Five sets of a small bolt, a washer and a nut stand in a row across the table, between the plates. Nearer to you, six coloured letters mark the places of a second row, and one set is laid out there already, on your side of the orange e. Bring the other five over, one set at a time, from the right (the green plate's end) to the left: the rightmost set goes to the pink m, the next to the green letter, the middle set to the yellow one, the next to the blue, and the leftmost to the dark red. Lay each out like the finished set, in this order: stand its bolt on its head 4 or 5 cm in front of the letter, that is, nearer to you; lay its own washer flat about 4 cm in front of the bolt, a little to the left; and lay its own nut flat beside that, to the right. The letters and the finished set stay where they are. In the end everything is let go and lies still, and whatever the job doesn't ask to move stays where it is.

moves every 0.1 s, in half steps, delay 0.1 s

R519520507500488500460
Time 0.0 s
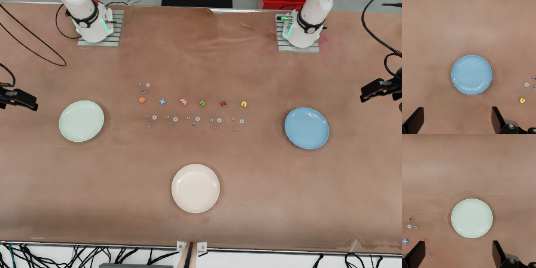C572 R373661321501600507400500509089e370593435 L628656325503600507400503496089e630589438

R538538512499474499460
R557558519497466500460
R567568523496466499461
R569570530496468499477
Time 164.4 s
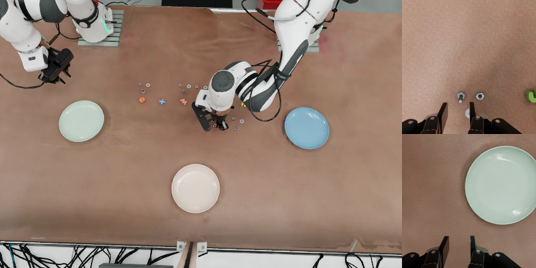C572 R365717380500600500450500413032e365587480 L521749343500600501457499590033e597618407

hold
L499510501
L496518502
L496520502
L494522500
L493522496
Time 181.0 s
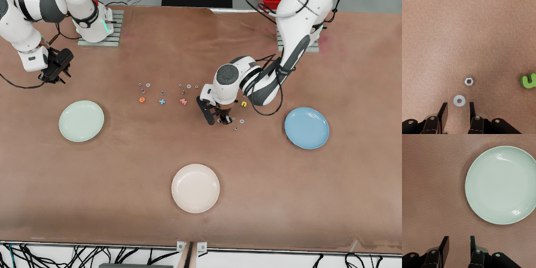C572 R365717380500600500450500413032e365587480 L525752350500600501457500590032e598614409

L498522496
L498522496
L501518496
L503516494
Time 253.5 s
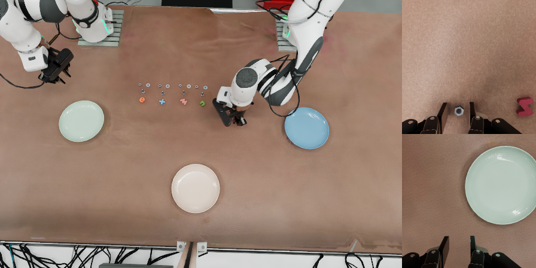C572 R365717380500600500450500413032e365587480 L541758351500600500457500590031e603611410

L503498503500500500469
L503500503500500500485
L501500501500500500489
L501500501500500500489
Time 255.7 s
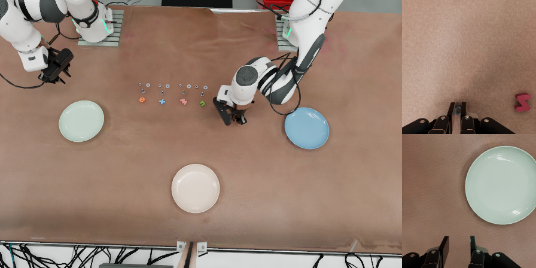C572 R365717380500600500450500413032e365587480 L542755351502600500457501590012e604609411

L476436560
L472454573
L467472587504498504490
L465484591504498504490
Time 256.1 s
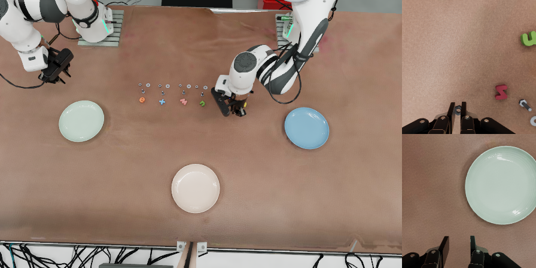C572 R365717380500600500450500413032e365587480 L539746359502600499458502591012e606603418

L466490579504498504490
L461490579503498506490
L456490580502496507490
L456488569502496507490
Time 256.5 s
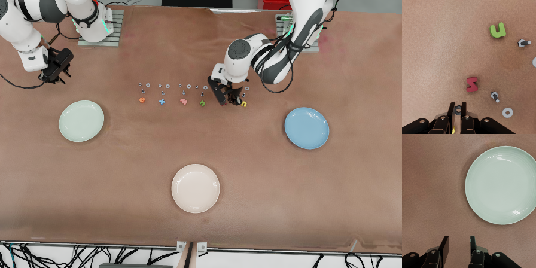C572 R365717380500600500450500413032e365587480 L537746370504600500458502591012e605601422

L456488575502496507490
L452488579500498508490
L456488569500498508490
L456500569500498508490
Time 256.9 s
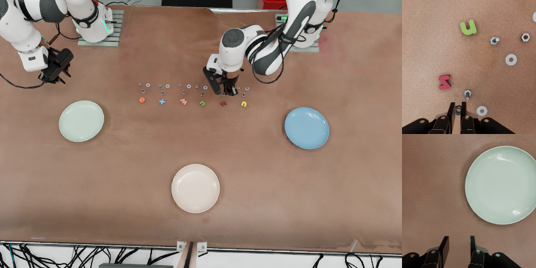C572 R365717380500600500450500413032e365587480 L532746383503600500458501591012e603600426

L459506563502496507490
L464510552502496507490
L470520532500498506490
L472526515499498507490
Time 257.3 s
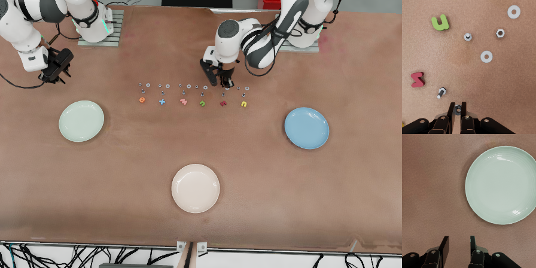C572 R365717380500600500450500413032e365587480 L530748391503600500458501591012e602599428

L476528502499498507490
L477534495500500506490
L476536493
L473534491500500506490
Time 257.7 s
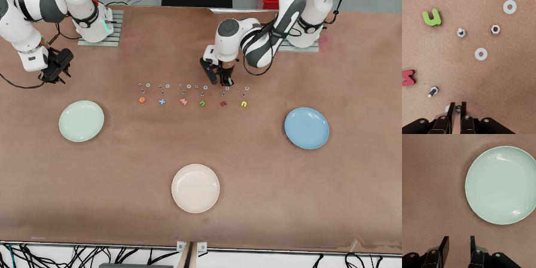C572 R365717380500600500450500413032e365587480 L530750393503600500457501590012e601600428

L472534492500500506490
L469532492500500506490
L469528492500500506490
L467524491500500506490
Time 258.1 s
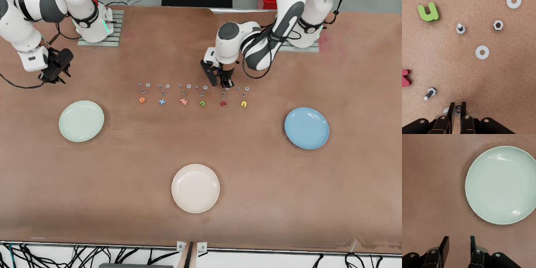C572 R365717380500600500450500413032e365587480 L531754393503600501457501590012e600601426

L467520488500500506490
L467518488499500507490
L466516487499500507490
L467516488
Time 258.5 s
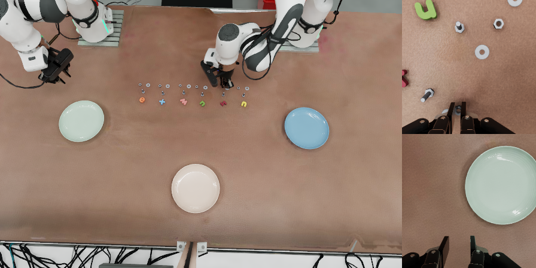C572 R365717380500600500450500413032e365587480 L531755393502600501457500590012e599602426

L469514489
L469514489
L469514489
L470512488
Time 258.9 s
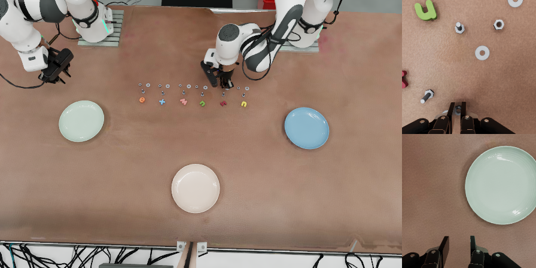C572 R365717380500600500450500413032e365587480 L530756393502600500457500590012e598602425

L473512491
L480510492
L489506495
L496502496
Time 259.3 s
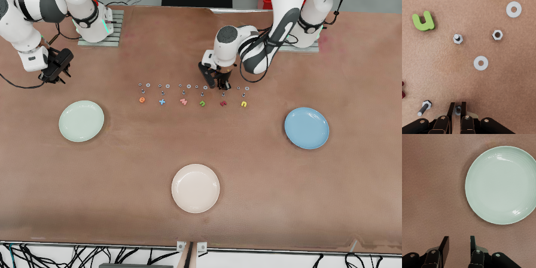C572 R365717380500600500450500413032e365587480 L526757392500600500457500590012e597604424

hold
L504498501
L506498503
L506498503
L506498503
L506498503
L506498503
L506498503
L506498503
L506498503
L506498503
L504498501
L504498501
L504498501500500497521
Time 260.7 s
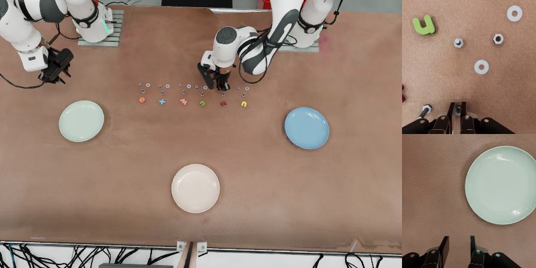C572 R365717380500600500450500413032e365587480 L526757392500600500457500590012e597604423

L506496503500500497521
L504494501500500497521
L503492503500500497510
L500474500
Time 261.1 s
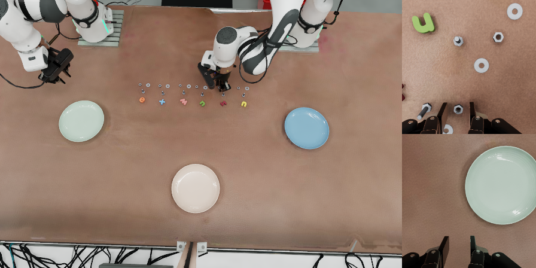C572 R365717380500600500450500413032e365587480 L527757392500600500457500590033e597604424

L500456500
L501430501
L503408503
L521386512
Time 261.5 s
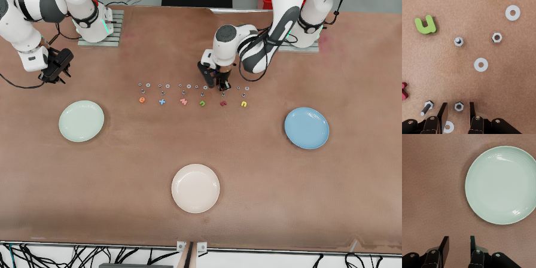C572 R365717380500600500450500413032e365587480 L527754392501600500457501590033e598602426

L541372520
L569370532
L587374539
L600380546
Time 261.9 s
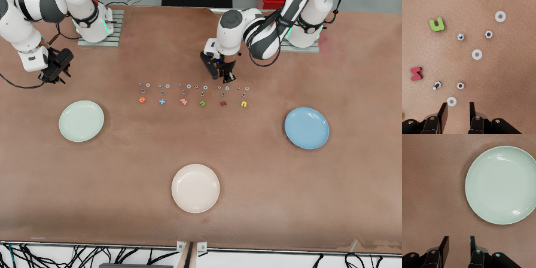C572 R365717380500600500450500413032e365587480 L533737395501600501456500590033e608593439

L606386549
L577416538
L544444523
L514468514
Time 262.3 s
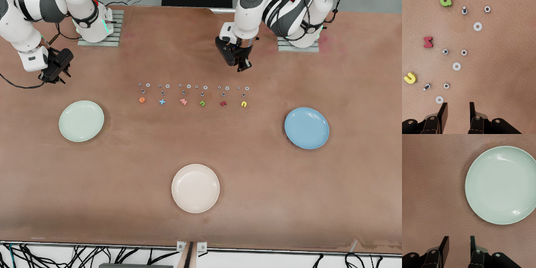C572 R365717380500600500450500413032e365587480 L546725400502600499456502590033e617587456

L496484510504502504500
L486490509506502506500
L483488506506502506500
L486488503504502504500
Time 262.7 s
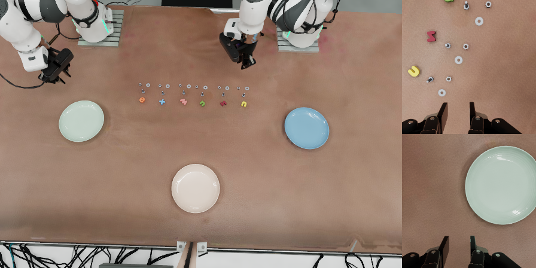C572 R365717380500600500450500413032e365587480 L547724401501600499456501590033e620586461

L487488499
L491490497
L496492499
L499496499
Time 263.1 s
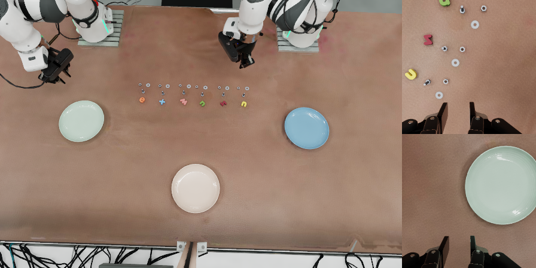C572 R365717380500600500450500413032e365587480 L546723401500600500457500590033e620586461

hold
hold
hold
hold
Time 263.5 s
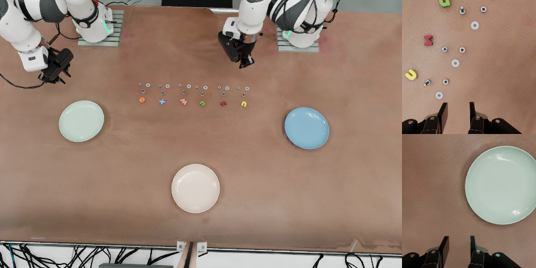C572 R365717380500600500450500413032e365587480 L546723401500600500457500590033e620586461

hold
hold
hold
hold
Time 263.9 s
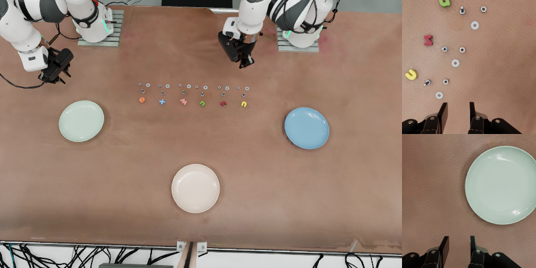C572 R365717380500600500450500413032e365587480 L546723401500600500457500590033e620586461

hold
hold
hold
hold
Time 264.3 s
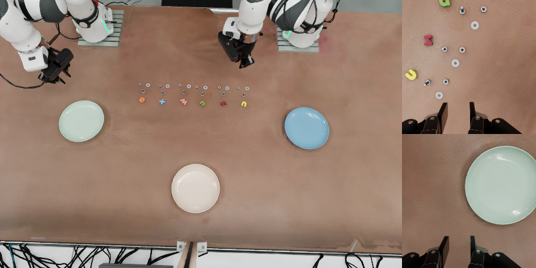C572 R365717380500600500450500413032e365587480 L546723401500600500457500590033e620586461

hold
hold
hold
hold
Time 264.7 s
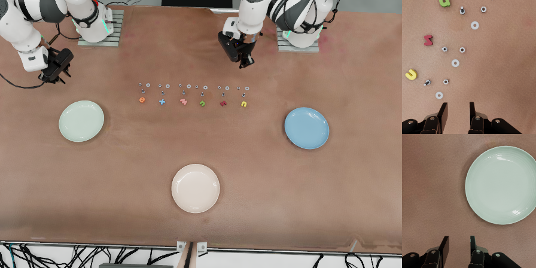C572 R365717380500600500450500413032e365587480 L546723401500600500457500590033e620586461

done
